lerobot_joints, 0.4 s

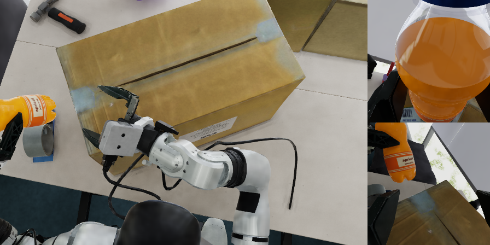R joints -104 -14 25 -9 66 66 -5, 227 179 364, 30 94 -16, 85 -19 49, 81. L joints 20 55 82 -6 -98 50 -32, 200 354 318, 91 -25 32, -37 -83 42, 58. Camera 78 -15 919, 28 6 -96, 22 -98 0
{"right_j1.pos": -104.1, "right_j2.pos": -13.6, "right_j3.pos": 25.1, "right_j4.pos": -9.2, "right_j5.pos": 66.1, "right_j6.pos": 65.8, "right_j7.pos": -5.5, "right_grip.pos": 99, "left_j1.pos": 20.2, "left_j2.pos": 54.6, "left_j3.pos": 82.3, "left_j4.pos": -6.2, "left_j5.pos": -97.9, "left_j6.pos": 50.0, "left_j7.pos": -32.3, "left_grip.pos": 71}

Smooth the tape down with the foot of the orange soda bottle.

{"right_j1.pos": -104.1, "right_j2.pos": -13.6, "right_j3.pos": 25.1, "right_j4.pos": -9.3, "right_j5.pos": 66.1, "right_j6.pos": 65.8, "right_j7.pos": -5.5, "right_grip.pos": 100, "left_j1.pos": 20.1, "left_j2.pos": 54.0, "left_j3.pos": 82.0, "left_j4.pos": -7.2, "left_j5.pos": -99.3, "left_j6.pos": 50.7, "left_j7.pos": -32.4, "left_grip.pos": 22}
